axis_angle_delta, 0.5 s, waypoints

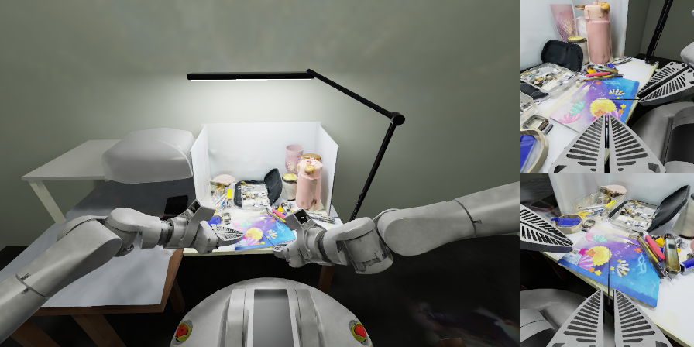R 331 -28 20, 57 40 -72, 58 -81 1, 15. L 357 96 49, 48 -67 -57, -81 -58 0, 3. Base. Camera -127 24 567, 86 1 -51, 0 -100 -1

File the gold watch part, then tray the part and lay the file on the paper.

right position: -0.1 -0.1 -0.3; rotation: 0.64 -0.76 -0.14 4.4; gripper: 1.6
left gripper: 0.0
base: 0.0 0.0 0.0
